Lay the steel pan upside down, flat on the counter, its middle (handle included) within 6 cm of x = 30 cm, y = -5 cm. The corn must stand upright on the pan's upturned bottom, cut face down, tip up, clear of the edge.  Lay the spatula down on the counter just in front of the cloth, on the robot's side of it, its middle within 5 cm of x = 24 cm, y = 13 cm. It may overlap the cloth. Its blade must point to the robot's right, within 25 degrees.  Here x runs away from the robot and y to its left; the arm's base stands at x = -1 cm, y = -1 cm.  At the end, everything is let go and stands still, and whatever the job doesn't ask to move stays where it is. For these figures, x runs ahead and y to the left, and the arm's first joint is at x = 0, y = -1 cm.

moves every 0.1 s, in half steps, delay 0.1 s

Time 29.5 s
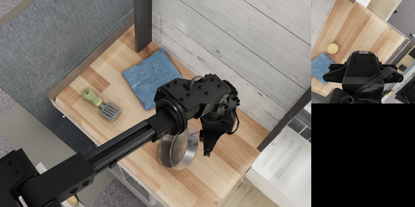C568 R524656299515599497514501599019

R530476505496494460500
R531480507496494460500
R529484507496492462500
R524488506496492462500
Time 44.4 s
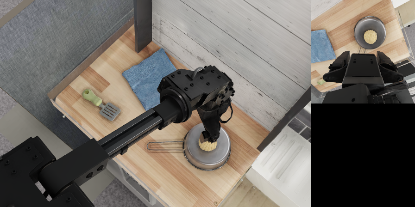C568 R520662305499600500467500594055

hold
hold
hold
hold
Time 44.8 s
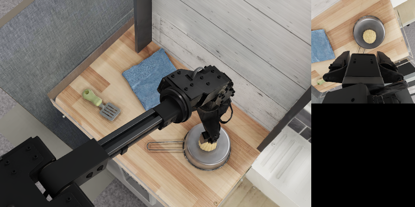C568 R520662305499600499467501594055

hold
hold
hold
hold
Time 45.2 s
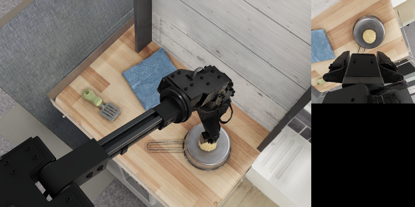C568 R520662305499600499467501594055

hold
hold
hold
hold
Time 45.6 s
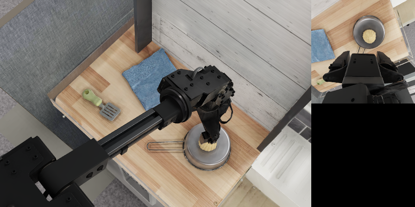C568 R520662305499600499467501594055

hold
hold
hold
hold
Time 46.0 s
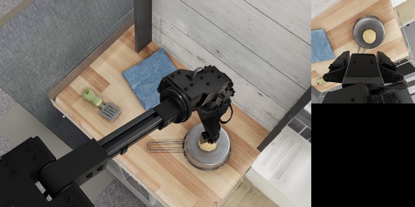C568 R520662305499600499467501594055

done
